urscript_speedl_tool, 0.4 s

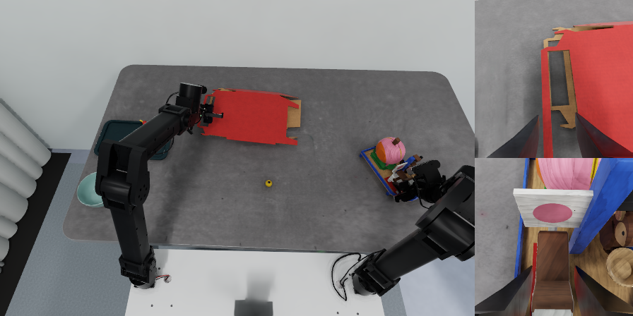R 510 821 415, -23 74 63, 94 -1 35, 34. L -127 747 657, 13 68 72, 98 2 -19, 29. Camera 872, -1 85 53, 100 1 0

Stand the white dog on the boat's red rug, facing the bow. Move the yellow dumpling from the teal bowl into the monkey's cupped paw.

speedl(in_tool([0.000, 0.000, 0.000, 0.00, 0.00, 0.00]), a=5) # right
rq_move(158) # right
speedl(in_tool([0.008, -0.023, 0.014, 0.03, 0.05, -0.05]), a=5) # left
rq_move(174) # left
